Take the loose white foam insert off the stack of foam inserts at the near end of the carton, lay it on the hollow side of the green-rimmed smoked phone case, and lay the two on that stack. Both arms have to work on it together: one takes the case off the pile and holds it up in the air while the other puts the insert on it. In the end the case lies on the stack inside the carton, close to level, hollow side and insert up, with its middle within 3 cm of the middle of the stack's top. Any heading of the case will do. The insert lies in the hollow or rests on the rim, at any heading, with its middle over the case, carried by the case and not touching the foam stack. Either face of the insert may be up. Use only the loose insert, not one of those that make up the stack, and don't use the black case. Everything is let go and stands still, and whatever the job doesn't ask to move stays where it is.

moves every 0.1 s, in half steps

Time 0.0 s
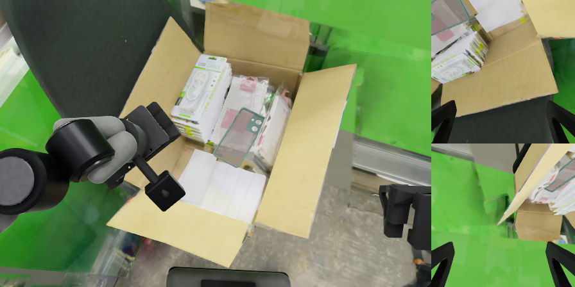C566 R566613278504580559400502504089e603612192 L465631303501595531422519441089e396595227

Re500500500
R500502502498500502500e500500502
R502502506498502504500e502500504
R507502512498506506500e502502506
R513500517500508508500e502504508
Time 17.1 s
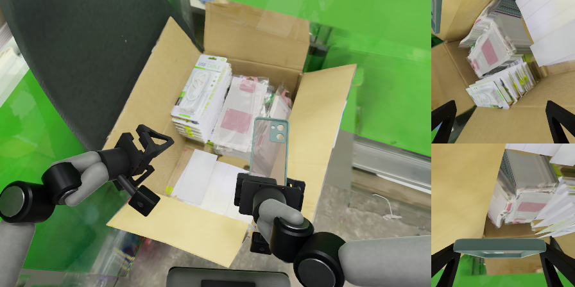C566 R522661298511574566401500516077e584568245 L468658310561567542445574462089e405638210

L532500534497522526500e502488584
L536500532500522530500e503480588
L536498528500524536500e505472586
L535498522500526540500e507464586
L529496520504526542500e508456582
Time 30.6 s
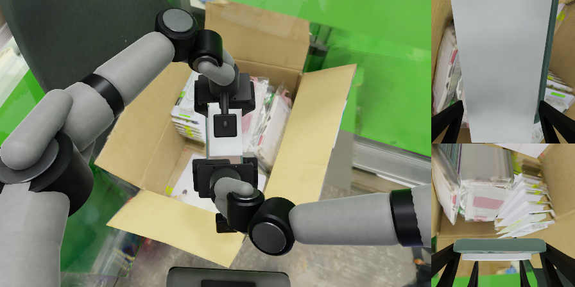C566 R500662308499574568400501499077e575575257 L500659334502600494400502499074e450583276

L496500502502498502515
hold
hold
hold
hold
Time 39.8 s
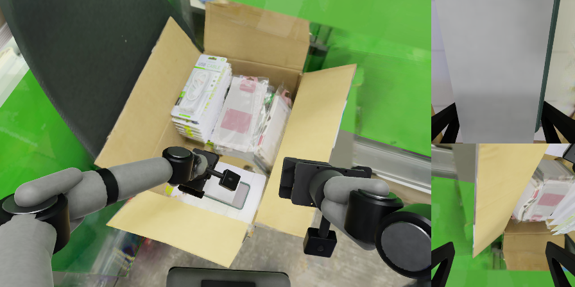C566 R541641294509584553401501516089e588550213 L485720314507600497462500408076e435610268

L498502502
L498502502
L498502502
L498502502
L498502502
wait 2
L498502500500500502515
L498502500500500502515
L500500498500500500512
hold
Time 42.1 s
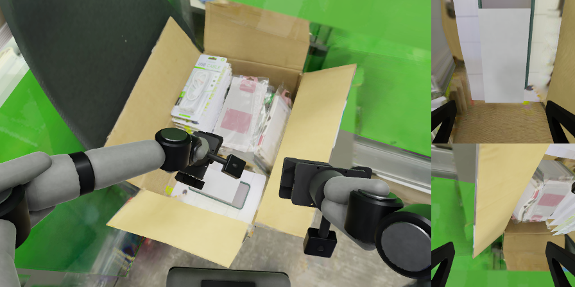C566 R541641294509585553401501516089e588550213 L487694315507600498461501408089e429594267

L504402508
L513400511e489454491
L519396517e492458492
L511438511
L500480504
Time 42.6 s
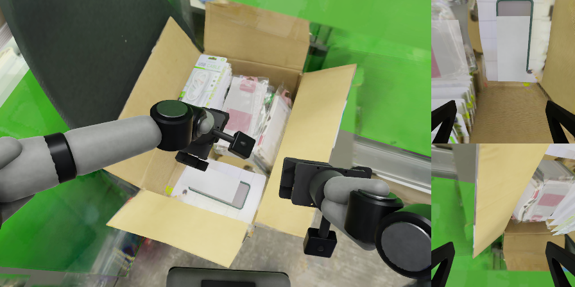C566 R541641294509585553401501516089e588550213 L490673319507600499461502408089e427583265

L496504496
L496506494
L496504494
L498504494
L498504496
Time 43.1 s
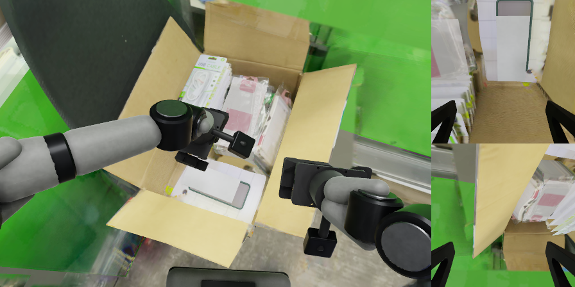C566 R541641294509585553401501516089e588550213 L490673318507600499461502408089e427583265

L498502496
hold
hold
hold
hold
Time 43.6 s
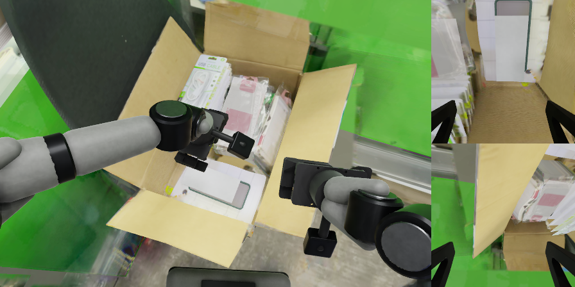C566 R541641294509585553401501516089e588550213 L490673318507600498461501408089e427583265

hold
hold
hold
hold
hold
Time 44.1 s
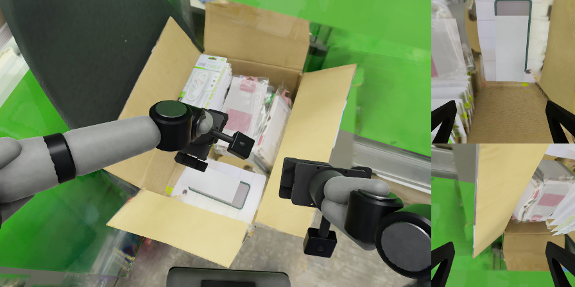C566 R541641294509585553401501516089e588550213 L490673318507600498461501408089e427583265

hold
hold
hold
hold
hold
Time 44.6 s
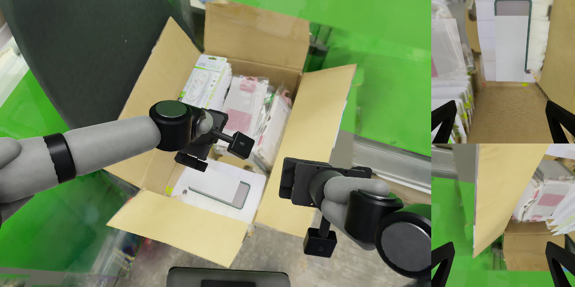C566 R541641294509585553401501516089e588550213 L489673318507600498461501408089e427583265

done
